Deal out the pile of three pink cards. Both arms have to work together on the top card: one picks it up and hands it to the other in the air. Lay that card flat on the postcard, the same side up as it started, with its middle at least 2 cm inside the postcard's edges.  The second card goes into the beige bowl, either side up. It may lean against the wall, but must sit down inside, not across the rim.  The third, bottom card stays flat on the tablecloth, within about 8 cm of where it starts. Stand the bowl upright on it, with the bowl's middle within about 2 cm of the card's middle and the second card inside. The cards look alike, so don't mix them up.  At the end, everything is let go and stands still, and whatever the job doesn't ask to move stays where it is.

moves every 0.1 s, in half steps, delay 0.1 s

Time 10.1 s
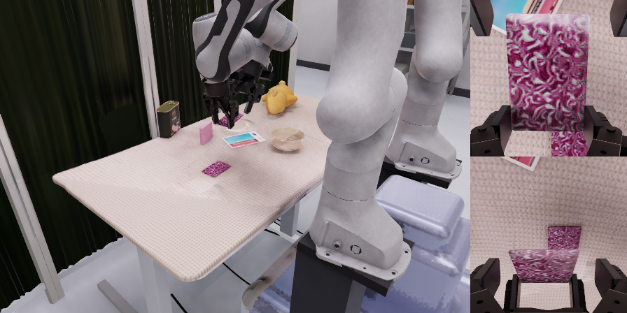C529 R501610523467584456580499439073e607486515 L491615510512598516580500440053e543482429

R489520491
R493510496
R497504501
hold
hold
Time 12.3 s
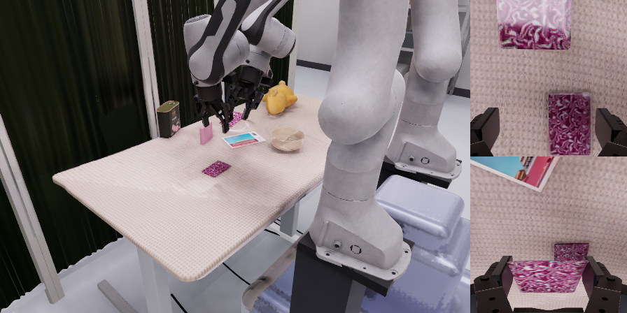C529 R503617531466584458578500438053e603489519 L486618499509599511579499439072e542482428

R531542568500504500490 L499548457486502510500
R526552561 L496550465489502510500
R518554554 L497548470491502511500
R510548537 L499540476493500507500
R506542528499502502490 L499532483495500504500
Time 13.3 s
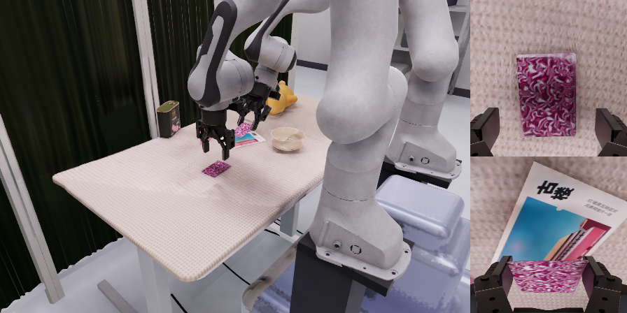C529 R511635548465584458577500436053e597497528 L486633489501600500578499437072e537485432

hold
hold
hold
hold
hold
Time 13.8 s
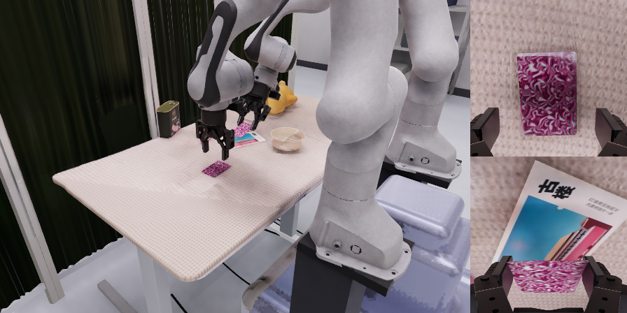C529 R510635548465584458577500436053e597497528 L486633489501600500578500437072e537485432

R502502501 L503508502499498502460
R504504500 L506516506499498502460
R507508500 L510528511500496500460
R507510500 L506534513500494500467
R506512499 L503528511500496500476
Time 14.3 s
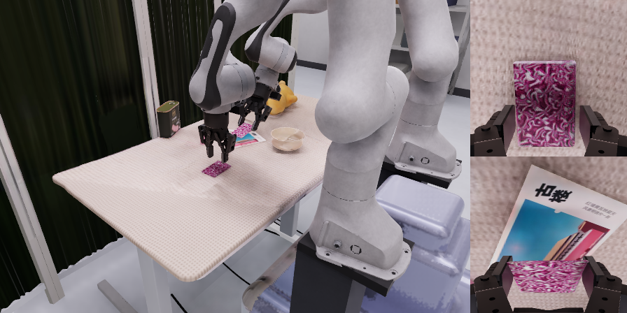C529 R512636549465584458577500436053e597497529 L487638490500600500580500440039e535487435

R506512499 L504522512500496500486
R504512500 L501516506500498500495
R504512500 L499518502
R503512499 L497518501
R503514499 L498516503
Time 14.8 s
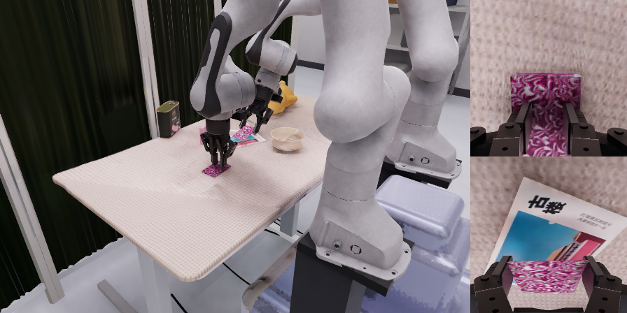C529 R513638548465584458577500436053e596498529 L488643491500600500581500441025e532489438

R502514501 L504508509
R502514501 L509506515
R499512502 L515506521
R497510501 L517506522
R497508501 L516506519
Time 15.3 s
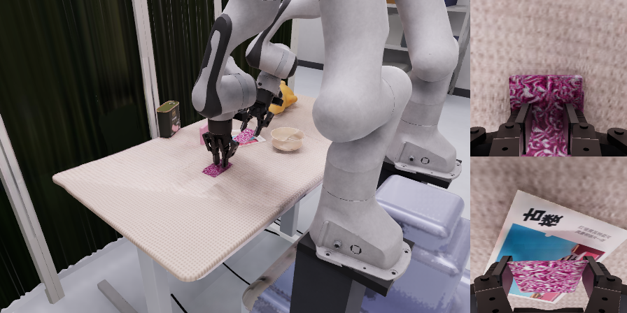C529 R513641548465584458577500436053e595499530 L490643495500600500581500441025e532490440

R498506499 L508506510
R500506500 L507506507
R499506502 L508506510
R499506502 L510506511
R497504501 L507500507
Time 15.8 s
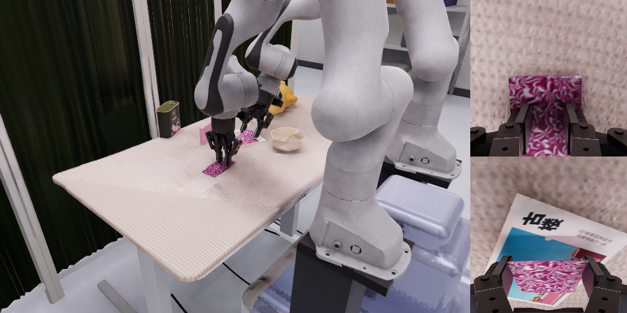C529 R513642548465584458576500436053e594500531 L492643498500600500581500441025e533490441

R499504502 L502494501
R499504502 L501490498
L500492500
hold
hold
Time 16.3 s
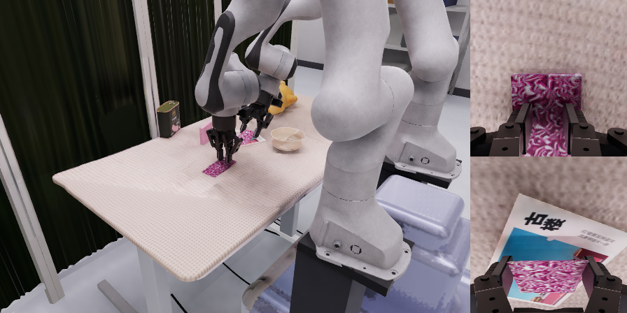C529 R513642548465584458576500436053e594500531 L492642498500600500581500441025e534490441

hold
hold
hold
hold
hold
R500500500501500498519 L505500508500500500540
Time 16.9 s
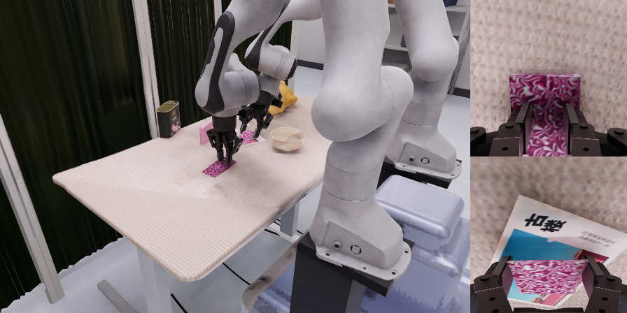C529 R513642548465584458577500436053e594500531 L493642498500600500581500441025e534490441

R501500498501500498519 L509500515500498500540
R501500498501500498519 L514506523500498500540
R501498498498500499518 L515510526500498500531
R500476500497500501509 L508514517500498500522
R498460499 L501514506500500500513
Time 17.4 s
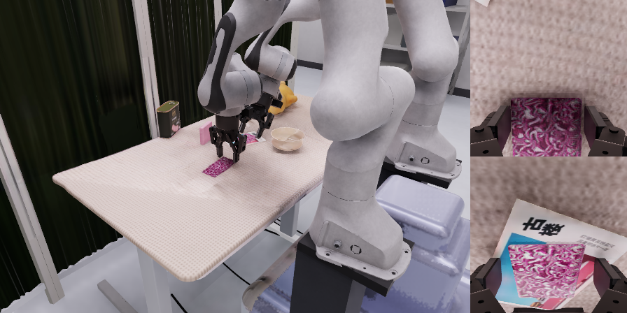C529 R513642548465584458576499436072e594500530 L496643503501600500581499442064e533491443

R501458498 L498512499
R503478495 L498506499
R504488498
R501486498
R499480497
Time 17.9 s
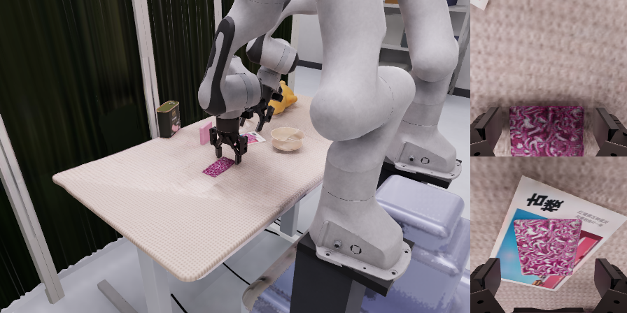C529 R513636549465584458576500436072e597496529 L495645503501600500581499442069e532492445

R502480497
R504484498
R501484498
R501484498
R502490497
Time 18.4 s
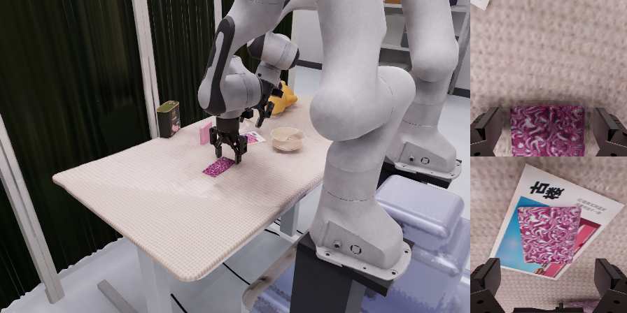C529 R513632549465584458576500436072e599495528 L495645503501600500581499442069e533492445

R502496497
R502498497
hold
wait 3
L500500500500500500472
L500502500500500500472
